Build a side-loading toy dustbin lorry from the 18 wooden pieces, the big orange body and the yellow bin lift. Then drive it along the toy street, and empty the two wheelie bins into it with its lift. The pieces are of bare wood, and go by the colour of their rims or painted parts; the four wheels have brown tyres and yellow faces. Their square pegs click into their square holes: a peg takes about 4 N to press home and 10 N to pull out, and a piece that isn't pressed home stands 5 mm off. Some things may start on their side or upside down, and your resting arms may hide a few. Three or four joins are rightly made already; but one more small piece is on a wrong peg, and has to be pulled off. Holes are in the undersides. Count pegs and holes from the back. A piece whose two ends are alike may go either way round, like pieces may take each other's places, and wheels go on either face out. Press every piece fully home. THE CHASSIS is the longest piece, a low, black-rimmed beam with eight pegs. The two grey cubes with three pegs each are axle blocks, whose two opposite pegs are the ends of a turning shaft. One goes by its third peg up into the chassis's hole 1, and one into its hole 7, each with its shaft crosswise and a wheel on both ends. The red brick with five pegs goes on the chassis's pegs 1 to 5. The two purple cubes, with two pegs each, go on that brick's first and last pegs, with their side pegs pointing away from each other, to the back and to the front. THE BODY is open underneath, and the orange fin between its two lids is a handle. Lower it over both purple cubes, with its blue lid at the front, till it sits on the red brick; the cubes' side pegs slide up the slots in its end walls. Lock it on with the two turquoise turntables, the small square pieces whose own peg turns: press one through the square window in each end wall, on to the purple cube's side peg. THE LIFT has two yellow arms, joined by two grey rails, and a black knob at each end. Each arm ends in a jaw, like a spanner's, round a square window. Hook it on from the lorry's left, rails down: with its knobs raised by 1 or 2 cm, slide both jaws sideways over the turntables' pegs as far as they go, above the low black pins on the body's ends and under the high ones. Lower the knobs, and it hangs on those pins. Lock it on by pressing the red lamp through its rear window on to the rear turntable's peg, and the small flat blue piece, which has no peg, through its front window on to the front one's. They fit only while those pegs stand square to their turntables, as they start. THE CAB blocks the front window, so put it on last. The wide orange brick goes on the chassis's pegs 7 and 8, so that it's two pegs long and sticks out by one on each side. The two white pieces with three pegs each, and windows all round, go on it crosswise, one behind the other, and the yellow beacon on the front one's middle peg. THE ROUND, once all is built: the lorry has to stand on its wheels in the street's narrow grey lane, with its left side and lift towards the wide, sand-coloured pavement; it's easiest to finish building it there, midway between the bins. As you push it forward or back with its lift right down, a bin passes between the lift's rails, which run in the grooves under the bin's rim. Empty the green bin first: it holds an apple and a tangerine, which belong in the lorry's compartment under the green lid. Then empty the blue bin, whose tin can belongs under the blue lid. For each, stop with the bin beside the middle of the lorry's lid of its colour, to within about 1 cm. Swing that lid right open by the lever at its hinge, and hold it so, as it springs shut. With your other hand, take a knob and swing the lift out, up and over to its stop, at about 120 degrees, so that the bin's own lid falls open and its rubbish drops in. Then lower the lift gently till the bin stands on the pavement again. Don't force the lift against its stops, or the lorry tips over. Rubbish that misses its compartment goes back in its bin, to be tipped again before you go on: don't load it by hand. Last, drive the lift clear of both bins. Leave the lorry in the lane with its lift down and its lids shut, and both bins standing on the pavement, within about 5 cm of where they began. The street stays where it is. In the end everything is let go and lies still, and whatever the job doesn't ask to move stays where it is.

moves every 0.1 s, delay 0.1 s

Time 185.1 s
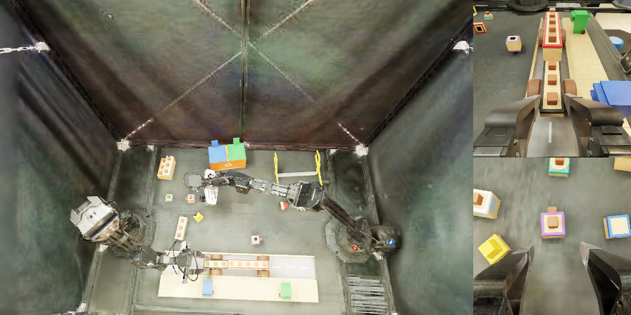C564 R452794345436577495492500600051 L470791273590544498502502600031

R491500496 L497503499
R491498497 L497504498
R493497496 L497503498
R496496497 L497504498
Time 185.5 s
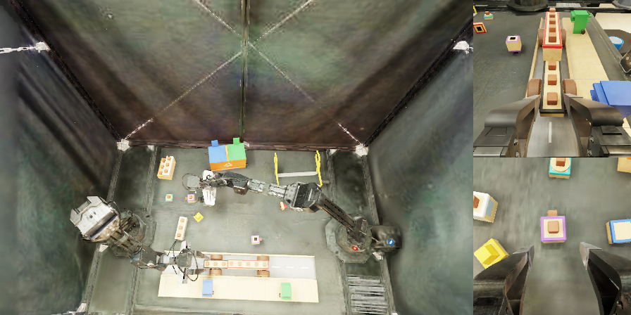C564 R450796345436577495491500600051 L470791273590544498502502600031

R497494496 L496504499
R497495497 L497504498
R497495496 L496504499
R497494495 L497503499
R497494496 L497503498
R497495497 L497504499
R497494496 L497503498
R497494496 L496504498
R497495496 L497503498
R497494496 L497503499
R497495497 L496504499
R497495496 L497504498
R497494496 L496504499
R497494497 L497503499
R498495496 L496505499
R497495496 L497504498
R498495497 L496505499
R498495497 L497504499
R497495496 L496504499
R497493497 L497504499
R498494496 L497503499
R497494497 L497504499
R498495497 L497503499
R492501495500499502500 L497503498
R485508493 L497503498
R482508493500499503500 L497503498
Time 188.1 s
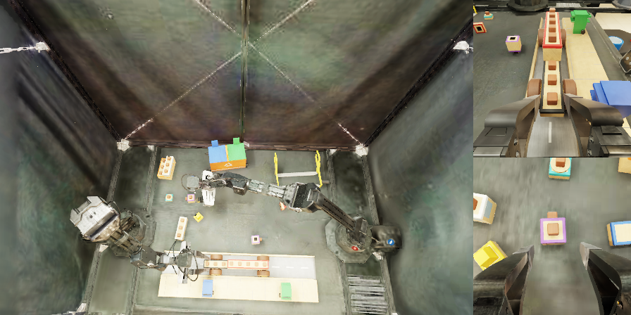C564 R448798345436577495491500600051 L470791273590544498502502600031

R484507492 L497503499
R486506495 L497504498
R486505496 L497504498
R491501497 L496504498
